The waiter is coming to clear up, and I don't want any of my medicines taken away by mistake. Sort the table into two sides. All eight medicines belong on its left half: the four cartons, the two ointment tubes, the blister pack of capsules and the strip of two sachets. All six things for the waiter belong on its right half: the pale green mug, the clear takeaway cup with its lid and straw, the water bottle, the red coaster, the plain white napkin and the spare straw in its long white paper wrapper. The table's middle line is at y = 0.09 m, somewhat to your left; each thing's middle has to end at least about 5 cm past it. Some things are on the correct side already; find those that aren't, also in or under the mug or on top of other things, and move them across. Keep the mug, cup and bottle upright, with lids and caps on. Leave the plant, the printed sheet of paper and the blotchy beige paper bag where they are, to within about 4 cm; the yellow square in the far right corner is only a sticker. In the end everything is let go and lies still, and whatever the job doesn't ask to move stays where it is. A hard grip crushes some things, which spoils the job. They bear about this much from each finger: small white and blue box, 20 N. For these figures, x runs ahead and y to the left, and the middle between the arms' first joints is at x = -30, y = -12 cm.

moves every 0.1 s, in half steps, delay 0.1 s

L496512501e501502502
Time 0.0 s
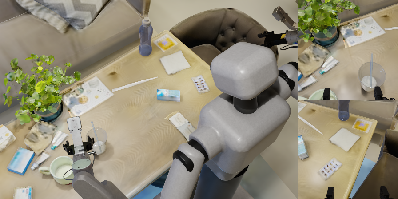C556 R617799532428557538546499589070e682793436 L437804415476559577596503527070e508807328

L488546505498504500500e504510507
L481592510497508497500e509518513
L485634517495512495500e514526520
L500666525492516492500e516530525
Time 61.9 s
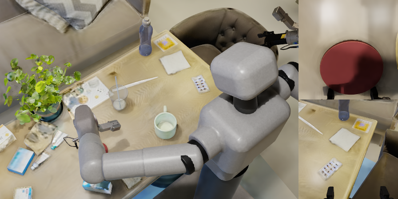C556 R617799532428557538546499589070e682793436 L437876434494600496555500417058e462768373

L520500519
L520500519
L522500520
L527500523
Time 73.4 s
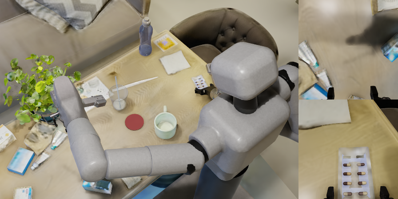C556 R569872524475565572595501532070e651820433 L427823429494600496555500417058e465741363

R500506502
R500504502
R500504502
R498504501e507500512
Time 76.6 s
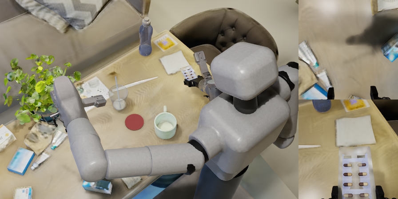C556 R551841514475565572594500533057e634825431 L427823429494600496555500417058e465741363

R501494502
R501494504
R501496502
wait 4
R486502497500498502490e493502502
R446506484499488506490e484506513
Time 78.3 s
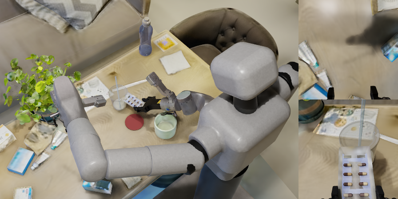C556 R486845476424557532550520585057e613827452 L427823429494600496555500417058e465741363

R388548379513436499490e416468586
R419558411516442494490e422460579
R443566446519450490490e428454573
R462564480519460488490e436450564
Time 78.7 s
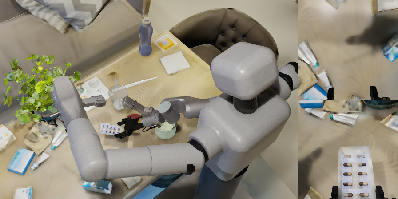C556 R465856452417556499508513599057e598821467 L427823429494600496555500417058e465741363

R476558506519468488490e445452554
R483546525517476490490e456458543
R488534530513484491490e467466531
R494518523507490496490e481478520
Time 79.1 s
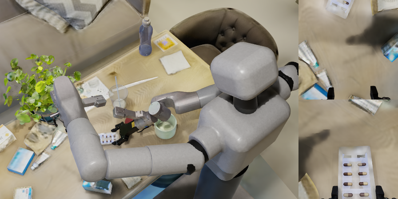C556 R461867451423563488487503599057e588813477 L427823429494600496555500417058e465741363

R497506512e492490508
R501504504
R501504504
R501504502
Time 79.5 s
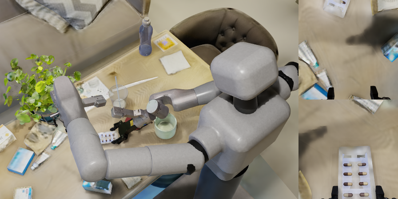C556 R460868453424564487484501599057e586810479 L427823429494600496555500417058e465741363

R501504502
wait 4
R502502500
R500506500
R500506500
R500508500
R501506496
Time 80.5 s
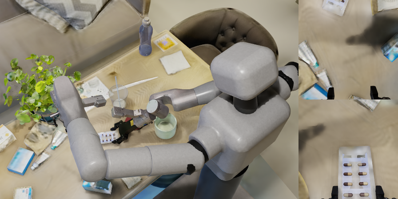C556 R460870454425564487484501599057e586810479 L427823429494600496555500417058e465741363

R501506496
R499506496e493492504
R499506498e492492506
R498504501
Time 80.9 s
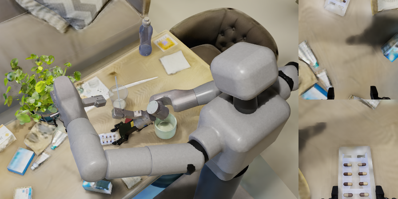C556 R461871453425564487484501599057e586810479 L427823429494600496555500417058e465741363

R500504502
R500504500
R499504498
R499506498
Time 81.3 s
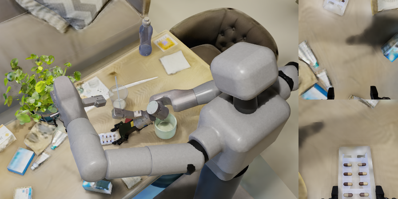C556 R461872454425564487484501599057e586810480 L427823429494600496555500417058e465741363

R499506496
R501506496
R501506496500500498490e493492504
R499506496e491492504
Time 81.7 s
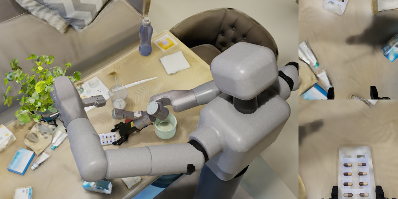C556 R461873454425565487484501599057e585809480 L427823429494600496555500417058e465741363

R496504501
R498504500
R499504498
R500504498
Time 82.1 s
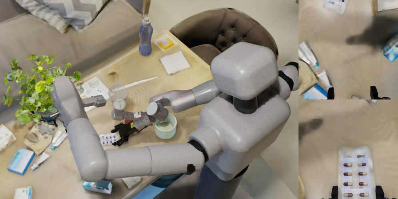C556 R460874454425565488484501599057e584809480 L427823429494600496555500417058e465741363

hold
hold
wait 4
R500502498500500500514
R500502498500500500514
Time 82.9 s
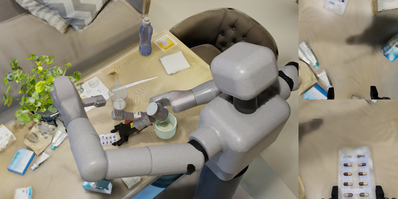C556 R460874454425565488484501599057e584809480 L427823429494600496555500417058e465741363

R500500498500500500512
hold
hold
hold
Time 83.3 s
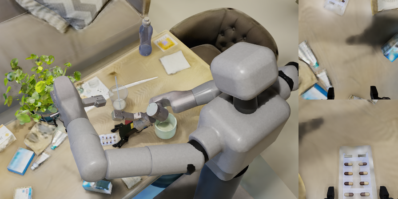C556 R461875453425565487484501599069e585809480 L427823429494600496555500417058e465741363

hold
R515472508
R530446514
R539418518
R545408518
R546400514501500502500
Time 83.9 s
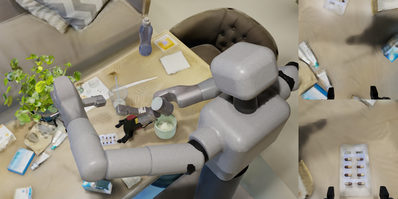C556 R467864455426566487484501599069e591809486 L427823429494600496555500417058e465741363

R547400512
R539412508
R533426508
R519458507
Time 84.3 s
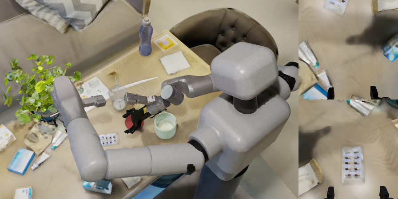C556 R476846457426566488484500599069e599808492 L427823429494600496555500417058e465741363

R505484503
hold
hold
hold
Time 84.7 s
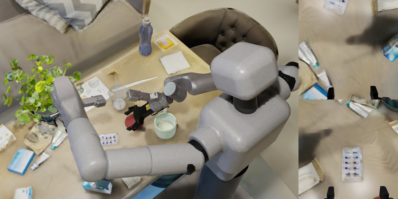C556 R478843457425565488484500599069e601808493 L427823429494600496555500417058e465741363

hold
hold
hold
hold
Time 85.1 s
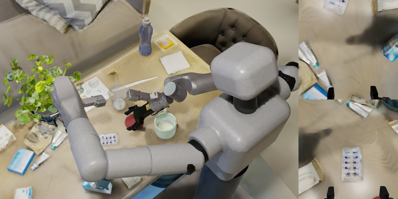C556 R478843457425565488484500599069e601808493 L427823429494600496555500417058e465741363

hold
hold
hold
hold
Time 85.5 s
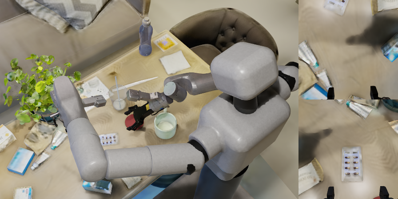C556 R478843457425565488484500599069e601808493 L427823429494600496555500417058e465741363

hold
hold
hold
hold
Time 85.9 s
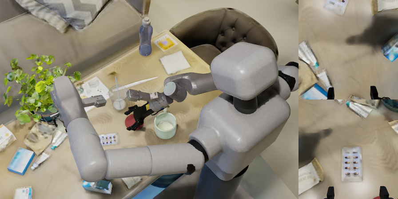C556 R478843457425565488484500599069e601808493 L427823429494600496555500417058e465741363

done
